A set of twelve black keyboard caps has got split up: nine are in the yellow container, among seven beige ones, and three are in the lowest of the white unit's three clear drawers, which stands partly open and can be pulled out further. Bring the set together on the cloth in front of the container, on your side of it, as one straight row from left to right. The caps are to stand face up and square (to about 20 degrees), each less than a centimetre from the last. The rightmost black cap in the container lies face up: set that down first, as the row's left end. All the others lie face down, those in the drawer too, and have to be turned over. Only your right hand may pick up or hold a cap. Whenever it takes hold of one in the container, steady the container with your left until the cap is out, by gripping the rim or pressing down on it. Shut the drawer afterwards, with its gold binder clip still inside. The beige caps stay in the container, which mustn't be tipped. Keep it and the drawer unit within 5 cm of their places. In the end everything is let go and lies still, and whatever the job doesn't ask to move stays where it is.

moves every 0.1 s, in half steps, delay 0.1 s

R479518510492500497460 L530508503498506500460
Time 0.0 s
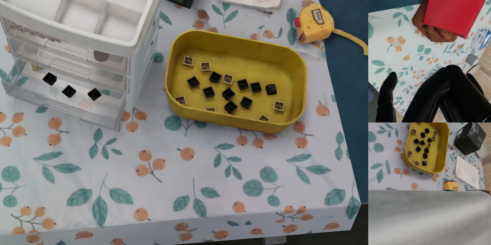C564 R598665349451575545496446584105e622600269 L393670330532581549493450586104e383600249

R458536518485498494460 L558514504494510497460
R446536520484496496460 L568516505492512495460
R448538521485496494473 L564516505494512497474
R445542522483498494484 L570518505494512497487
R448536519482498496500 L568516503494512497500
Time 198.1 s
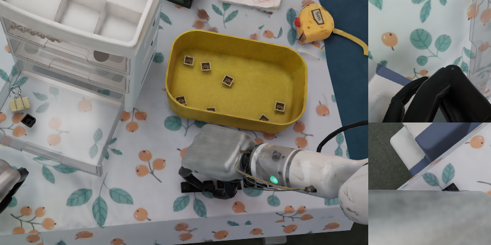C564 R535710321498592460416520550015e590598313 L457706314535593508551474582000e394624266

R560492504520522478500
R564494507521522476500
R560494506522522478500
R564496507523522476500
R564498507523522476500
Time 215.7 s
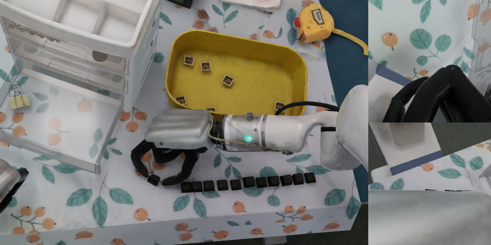C564 R512713326468563429408495538025e573624312 L457706314535593508551474582000e394624266

R499500494
R499498494
R499498494
hold
hold
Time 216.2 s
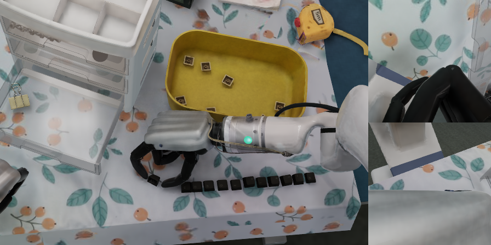C564 R512713325468563429407495537025e573623312 L457706314535593508551474582000e394624266

hold
R498500500500506500500
R496500500500512500500
R496500500498510500495
R498500500498506500495
R498500502500502500495
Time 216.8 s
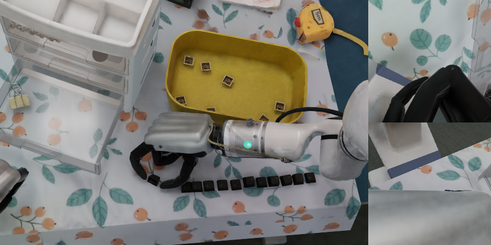C564 R511713324465563431409495542025e574622312 L457706314535593508551474582000e394624266

R500500500500500500495
R500500500500500500495
R500500500500500500495
R500500500500500500495
R500500500500500500495
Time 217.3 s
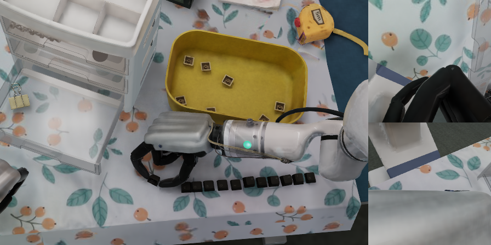C564 R511713325464563431409495542017e575622312 L457706314535593508551474582000e394624266

R500500500500500500495
R500500500500500500495
R500500500500500500495
R500488500507506491495
R502476500514512479507
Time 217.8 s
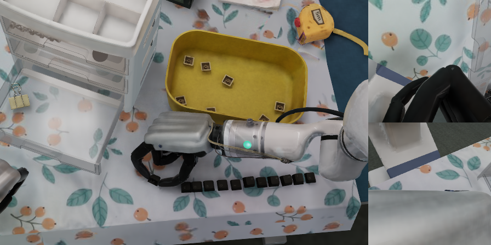C564 R512713325465565433410495543015e576620313 L457706314535593508551474582000e394624266

R524464497513518475500
R545460493513518473500
R563468494513518473500
R563472492513516475500
R547484493508512483500
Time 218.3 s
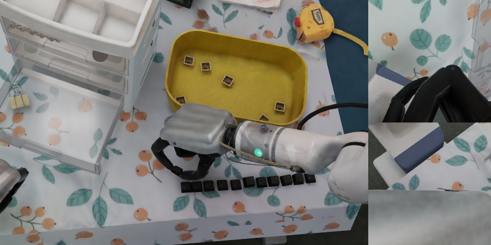C564 R522706327475583450417507555015e585601315 L457706314535593508551474582000e394624266

R545484495510512485500
R560486500516514478500
R549488497510512483500
R547490495510512485500
R562490502516514478500
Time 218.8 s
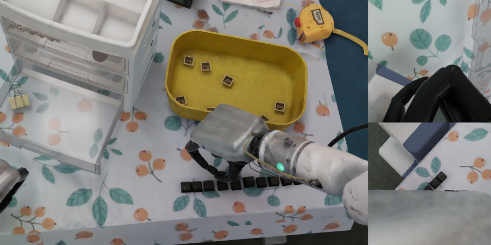C564 R535703327485591462425514564015e590594313 L457706314535593508551474582000e394624266

R552492499510512483500
R549490497512512485500
R564490503516514478500
R551494497510512483500
R546494499512510483500
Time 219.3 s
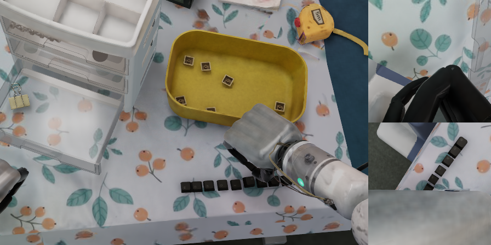C564 R551701328499597476435518574015e592595312 L457706314535593508551474582000e394624266

R562494502516514478500
R553498497512514483500
R548498499512512483500
R562498500516512478500
R550500499512512483500
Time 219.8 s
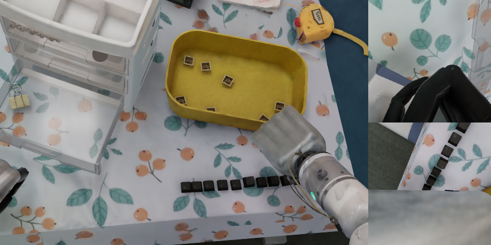C564 R564699329515598488446518582015e594601310 L457706314535593508551474582000e394624266

R550504499512512483500
R562504504518512478500
R552506501514512481500
R546518501512512481500
R546524505514512479500
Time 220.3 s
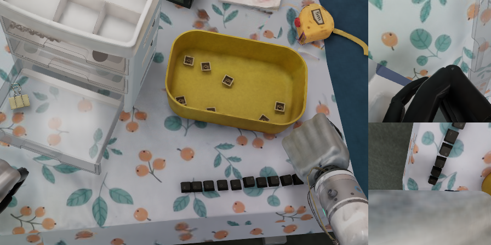C564 R577700329529596497457516589015e596611306 L457706314535593508551474582000e394624266

R544526501514510481500
R522528502514510483500
R508530501514510483500
R498528500511510487500
R502522502509508487500
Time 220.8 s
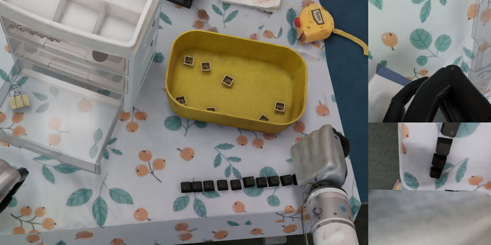C564 R585707330546589505469511594015e592627300 L457706314535593508551474582000e394624266

R500512502507504493500
R498510500509506491500
R502510500512508483500e479546466
R496516500514510483500e472552459
R500512500511510489500
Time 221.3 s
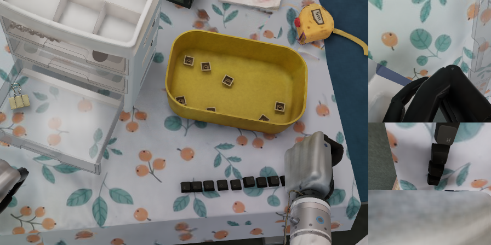C564 R586711330557582509476506597015e586638294 L457706314535593508551474582000e394624266

R500510500511510487500
R502510502514510481500
R498508500509506487522
R498502500502502496522e498510484
R500500500500500500512e509502491
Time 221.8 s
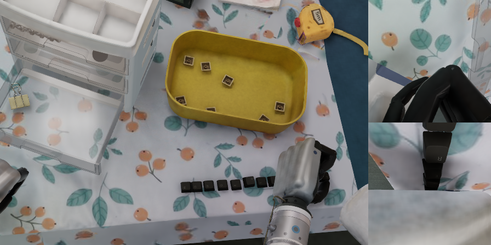C564 R585713330566574512482500598020e579646288 L457706314535593508551474582000e394624266

R502500498500502500505
hold
hold
hold
hold
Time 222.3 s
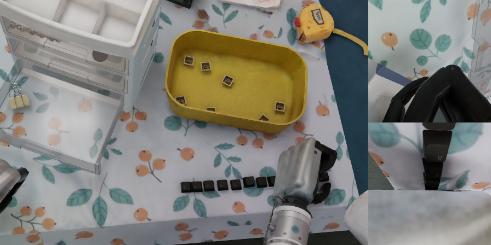C564 R586713330566574512483500599024e581645288 L457706314535593508551474582000e394624266

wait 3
R500488500497494512500 L502514518
R500474500494488523500 L504528539500504500500
R515452514493484527500 L507532549
R522438522491484531500 L507532549
R520456516494490517500e569430517 L507520529
R526464523494490515500e561424508 L506506519
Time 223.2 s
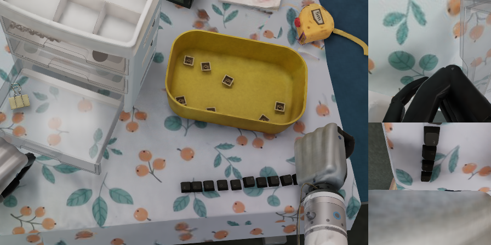C564 R587704333548587514473500596024e594631294 L457713323535593507552474581000e398627271

R533468532491488525500 L508500517
R539462532496490516500 L506500517
R519484512498494504500 L509502527
L514502542
L517498550
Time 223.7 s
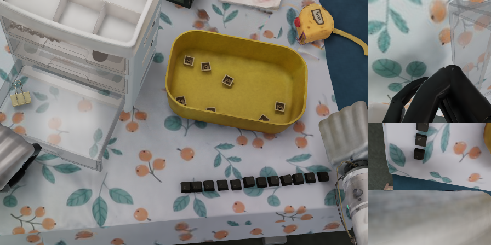C564 R593698338535593513466500594024e604616296 L459713328535593507552474581000e400628274

L517498550
L517498550
L519498552
L519500552
L517500550
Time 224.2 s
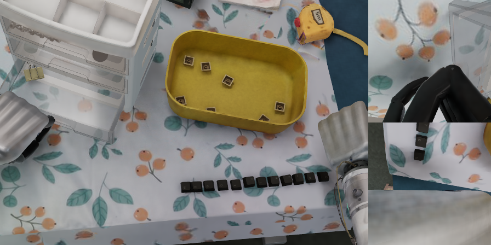C564 R593699338535593513466500594024e604616296 L463713341535593507552474581000e404627281

L517498546
L514498540
L513500531
L509500525
L508500521
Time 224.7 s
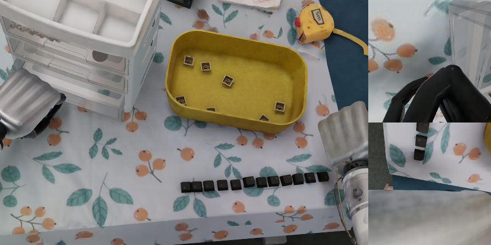C564 R592698338535593513466500594024e604616296 L466713350535593507552474581000e409628286

L508500519
L507500515
L505500513
L505500513
L505498511
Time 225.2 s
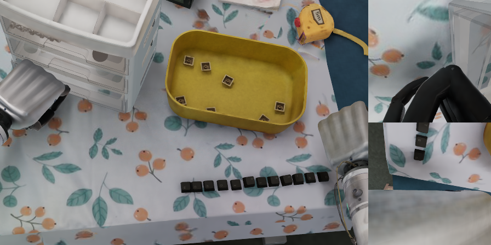C564 R592698338535593513466500594024e604616296 L467713354535593507552474581000e411628287

L505498511
L505500511
L503500508
hold
hold
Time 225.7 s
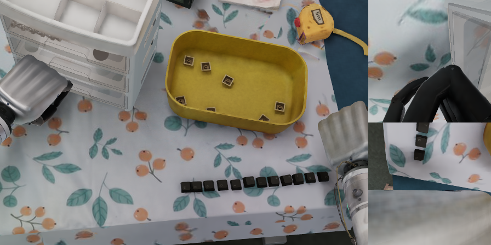C564 R592698338535593513466500594024e604616296 L468713356535593507552474581000e411627288

hold
L497488488
L493476473
L482460456500500498530
L474450445500500500530
L477458451500500500519
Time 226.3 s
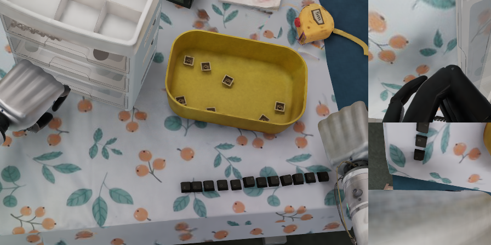C564 R592698338535593513466500594024e604616296 L468708351535593507553474581007e407624287

L482468462498498500505
L488484481
L493496493
L494502499
L496502500
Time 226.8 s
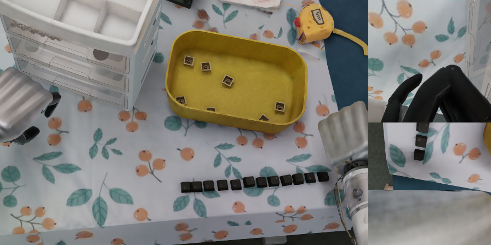C564 R592698338535593513466500594025e604616296 L465702343535593506553474581023e401618284

L496500500
L496500498
hold
hold
hold
hold
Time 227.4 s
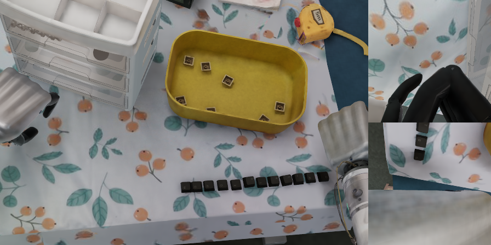C564 R592698338535593513466500594025e604616296 L464702343535593506553475581023e401618284

hold
hold
hold
hold
hold
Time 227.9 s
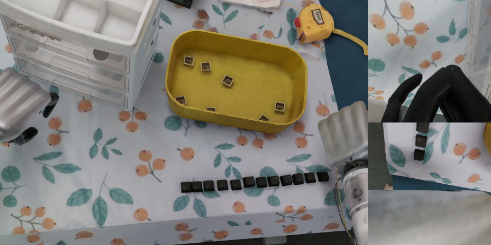C564 R592698338535593513466500594025e604616296 L464702343535593506553475581024e400618284

hold
hold
hold
hold
hold
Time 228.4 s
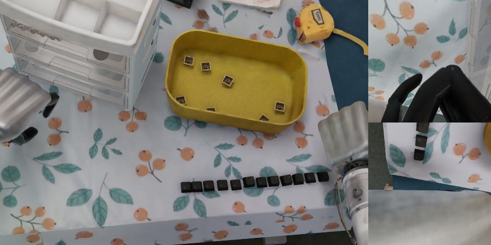C564 R592698338535593513466500594025e604616296 L464702343535593506553475581024e400618284

done
